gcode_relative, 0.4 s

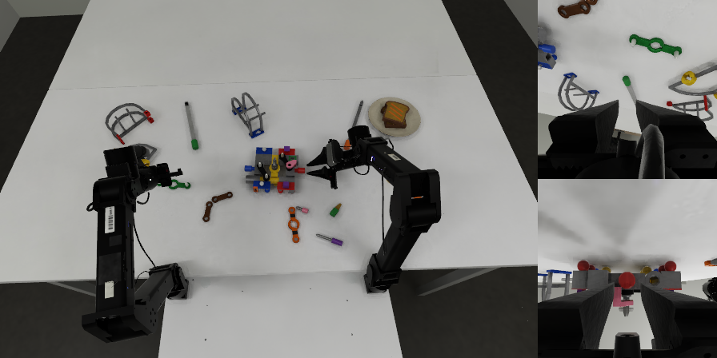R 344 -124 44, 7 87 -50, -100 7 -1, 29. L 271 305 173, 64 -14 -76, -2 98 -19, 21. Camera -170 9 908, 49 0 -87, -3 -100 -2

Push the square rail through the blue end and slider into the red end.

T1 G91 G1 X0.8 Y0.1 Z0.1 A0.0 B0.0 C0.0 S29.8
